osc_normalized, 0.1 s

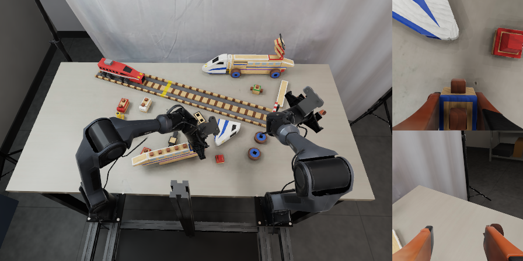R 311 -433 219, 55 -76 -34, -83 -54 -14, 51. L 233 -42 58, 10 -24 -97, -96 -29 -3, 31. Camera -192 -49 903, 50 3 -86, 3 -100 -2

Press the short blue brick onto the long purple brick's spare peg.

[0.000, 0.000, 0.000, 0.000, 0.000, 0.000, -0.02, 0.007, 0.002, -0.003, 0.007, 0.030, 0.004, 0.64]
